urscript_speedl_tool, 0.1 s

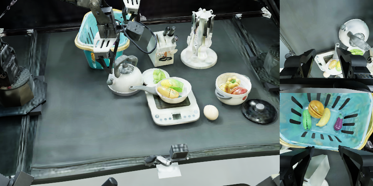R -48 714 1209, -24 96 14, -8 -16 98, 48. L -86 700 925, 17 99 -4, 15 1 99, 48. Camera 887, 0 66 75, 100 0 0

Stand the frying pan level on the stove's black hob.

speedl(in_tool([-0.029, -0.008, -0.054, 0.04, -0.07, -0.07]), a=5) # right
rq_move(49) # right
speedl(in_tool([0.001, -0.002, -0.005, 0.02, -0.02, 0.04]), a=5) # left
rq_move(54) # left
